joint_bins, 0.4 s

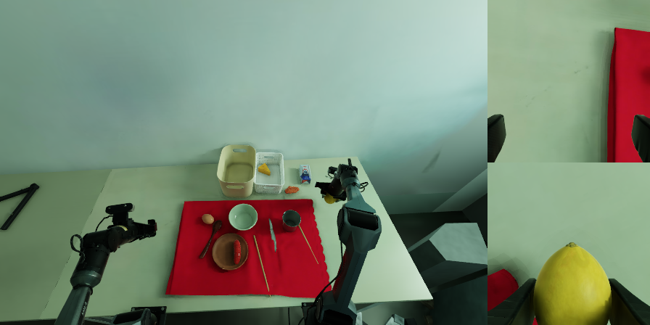R joints -17 126 -99 1 62 7, 442 -438 74, 13 -2 -99, -42 -91 -3, 53. L joints 7 62 -46 -2 46 2, 266 328 217, 56 6 -83, 11 -99 0, 100. Camera -76 -53 920, 67 0 -75, -3 -100 -3

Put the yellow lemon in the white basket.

143 127 116 136 132 120 119 128 128 128 128 128 128 255
